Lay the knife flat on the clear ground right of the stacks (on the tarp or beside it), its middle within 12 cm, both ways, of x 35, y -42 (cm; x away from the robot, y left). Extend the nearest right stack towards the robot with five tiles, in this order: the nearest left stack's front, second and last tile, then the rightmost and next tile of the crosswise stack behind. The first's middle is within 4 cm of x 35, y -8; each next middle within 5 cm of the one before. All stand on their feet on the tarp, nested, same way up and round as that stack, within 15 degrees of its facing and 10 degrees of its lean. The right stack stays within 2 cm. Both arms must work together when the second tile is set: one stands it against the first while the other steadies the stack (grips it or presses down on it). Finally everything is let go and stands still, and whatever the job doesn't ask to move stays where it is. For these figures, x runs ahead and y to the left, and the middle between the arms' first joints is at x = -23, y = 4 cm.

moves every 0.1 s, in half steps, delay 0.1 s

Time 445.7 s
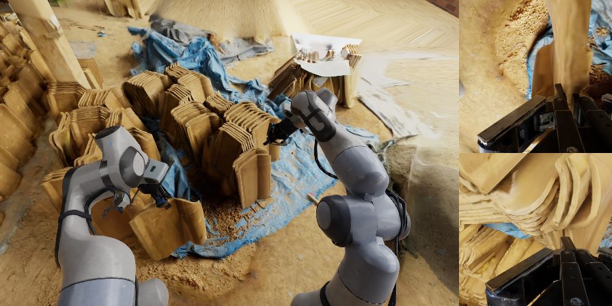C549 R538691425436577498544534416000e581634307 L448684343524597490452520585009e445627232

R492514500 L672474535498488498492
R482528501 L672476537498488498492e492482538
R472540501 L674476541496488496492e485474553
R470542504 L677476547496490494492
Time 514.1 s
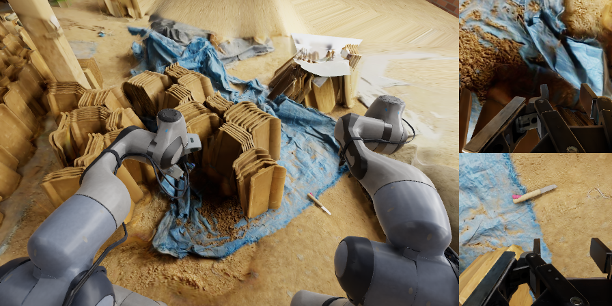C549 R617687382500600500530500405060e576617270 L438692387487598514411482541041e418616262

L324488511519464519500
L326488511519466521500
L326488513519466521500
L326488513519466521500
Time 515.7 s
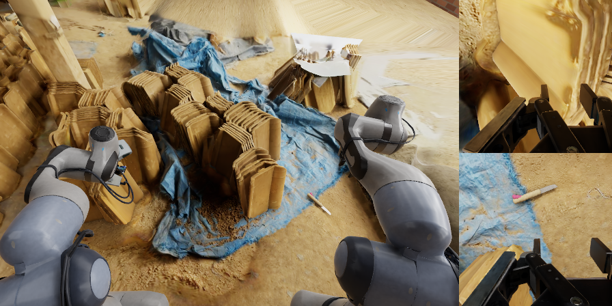C549 R617687382500600500530500405060e576617270 L362701390460590518408460498041e414616264

L481492511502502506500
L485490513504502506500
L487488513504502506500
L487490511502500506500
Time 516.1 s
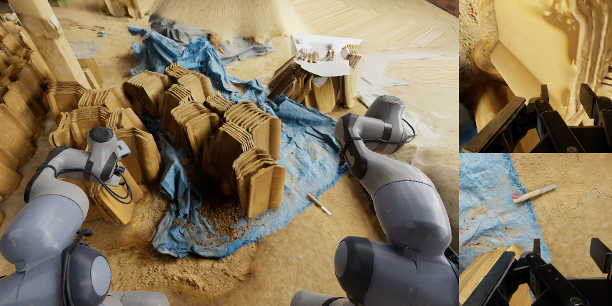C549 R617687382500600500530500405060e576617270 L361702390460590518408460498041e414616265

L485490511502500506500
L486490509502500506500
L490492508
L496494508
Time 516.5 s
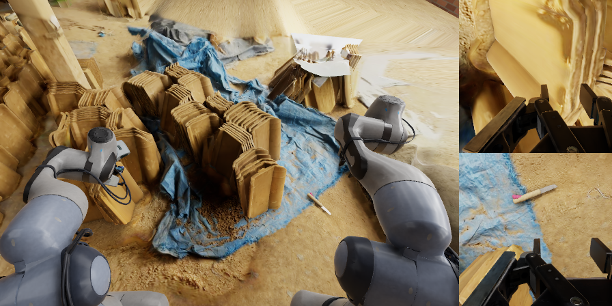C549 R617687382500600500530500405060e576617270 L360701390459589519409458499041e414616264

L500496506
L502498506
L502498506
hold
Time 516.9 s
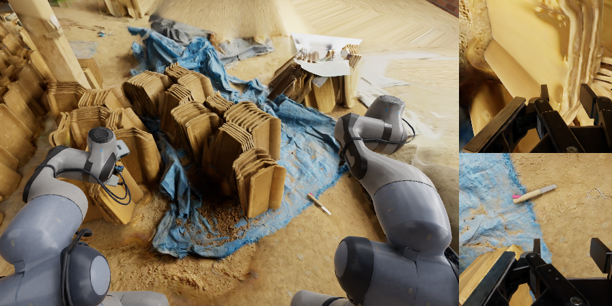C549 R617687382500600500530500405060e576617270 L360700391458589520409458499041e413616265

hold
hold
hold
hold
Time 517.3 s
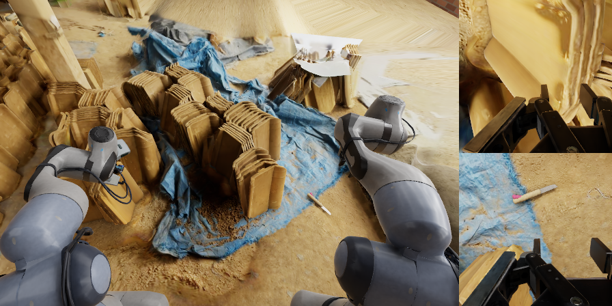C549 R617687382500600500530500405060e576617270 L360701392458589520409458498041e413616265

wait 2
L500500496
L500502496
L498506496500498504500
L496510496500496506500
L496516496498496508500
L498522496498496508500
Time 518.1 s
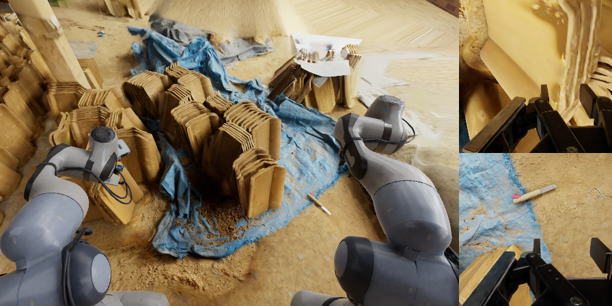C549 R617687382500600500530500405060e576617270 L358701391455587519411455496041e413616266

L500524496498496508500
L502522494498498508500
L504520494500498506500
L504518492
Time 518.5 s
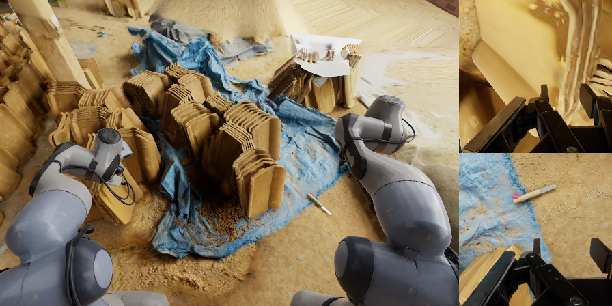C549 R617687382500600500530500405060e576617270 L357703392450585517413450495041e414616268

L504518492
L504518492
L506520492
L506520494
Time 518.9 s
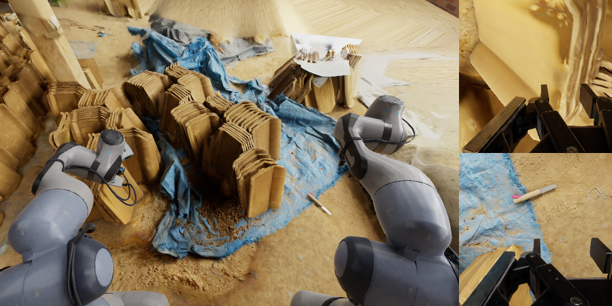C549 R617687382500600500530500405060e576617270 L357704391449585516414450494041e414617268

L506522494
L508524496
L512526497
L514526497
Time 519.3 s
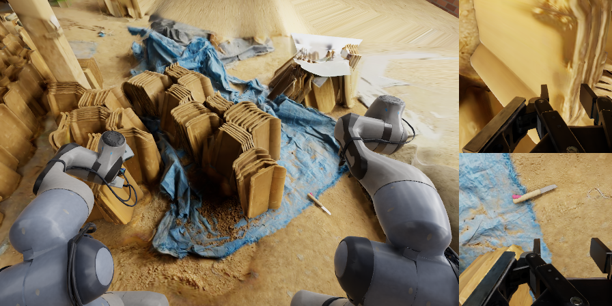C549 R617687382500600500530500405060e576617270 L357706391449585516414450494041e414617269

L532522494
L546518492
L566514489
L579512482
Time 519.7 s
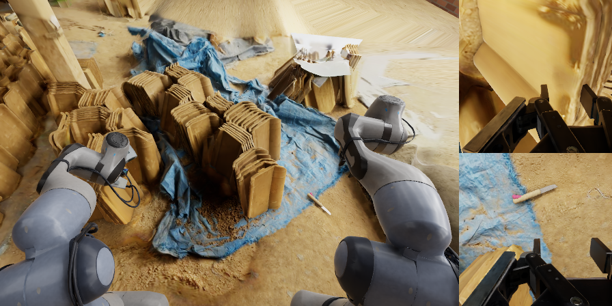C549 R617687382500600500530500405060e576617270 L360707392449584516414449494041e414617269

L589508475
L592502467
L588502463
L580502462
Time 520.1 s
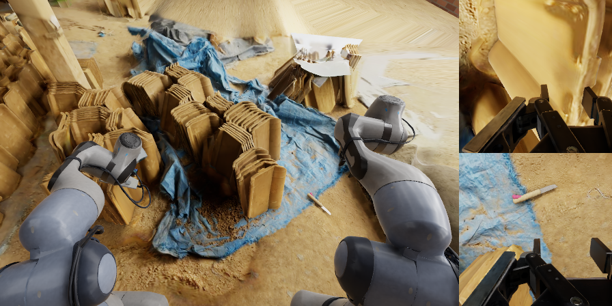C549 R617687382500600500530500405060e576617270 L372708392449584516414449494041e416616267

L560494465
L544486468
L525478471
L507470474
